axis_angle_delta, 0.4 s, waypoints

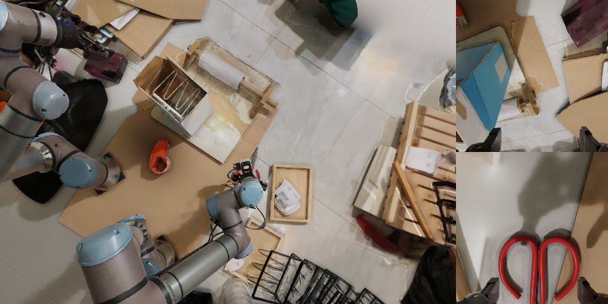R 520 -163 52, 13 10 -99, -61 80 0, 88. L 372 450 427, 49 1 -87, -3 100 0, 88. Camera 453 -96 1204, 5 7 -100, 82 -57 0

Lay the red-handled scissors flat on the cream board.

right position: 0.5 0.6 -3.3; rotation: -0.08 -0.96 -0.27 0.2; gripper: 4.2
